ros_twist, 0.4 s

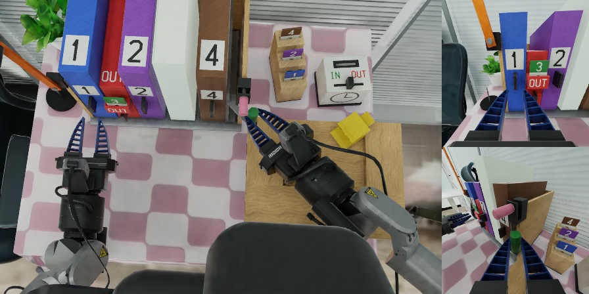R 398 -19 178, 72 67 -21, 68 -73 0, 20. L 383 322 124, 100 0 5, 0 -100 0, 30. Camera 96 33 1106, 25 1 -97, 5 -100 0

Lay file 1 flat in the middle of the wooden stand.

right_twist: {linear: {x: 0.001, y: 0.000, z: 0.000}, angular: {x: 0.00, y: 0.00, z: 0.00}}
right_gripper: {position: 0.008}
left_twist: {linear: {x: 0.085, y: 0.001, z: 0.002}, angular: {x: 0.01, y: 0.00, z: 0.01}}
left_gripper: {position: 0.018}
